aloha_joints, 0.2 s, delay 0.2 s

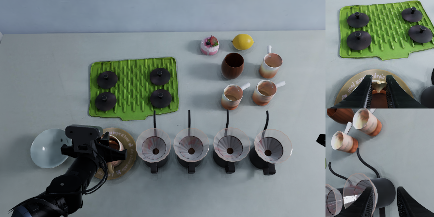R joints -45 72 -46 43 65 -41, 253 -362 183, 56 33 -76, -20 -84 -51, 27. L joints -42 60 -21 72 29 -95, 261 213 151, 80 -5 -60, -6 -100 1, 16. Camera -1 6 862, 44 6 -90, 5 -100 -4
[-0.737, 1.054, -0.365, 1.256, 0.500, -1.654, 0.16, -0.794, 1.249, -0.795, 0.756, 1.142, -0.714, 0.27]

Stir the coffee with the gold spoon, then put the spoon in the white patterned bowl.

[-0.732, 1.010, -0.350, 1.184, 0.555, -1.604, 0.00, -0.794, 1.249, -0.795, 0.756, 1.142, -0.714, 0.28]
